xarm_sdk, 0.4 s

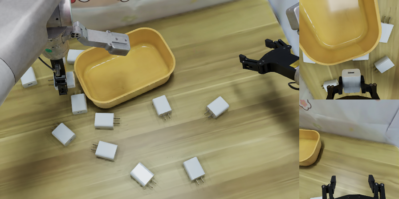R 461 -320 147, 79 25 -56, 29 -96 -1, 70. L 540 130 99, 1 11 -99, -99 11 0, 36. Camera 119 36 842, 39 -11 -92, -28 -96 0
right.set_servo_cartesian([460.7, -319.9, 146.9, -178.7, -55.7, 15.8])
right.set_gripper_position(850)
left.set_servo_cartesian([539.9, 129.5, 99.4, 179.9, 6.6, -96.5])
left.set_gripper_position(439)

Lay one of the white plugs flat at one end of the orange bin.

left.set_servo_cartesian([544.9, 93.2, 118.5, 179.8, 6.9, -125.9])
left.set_gripper_position(0)
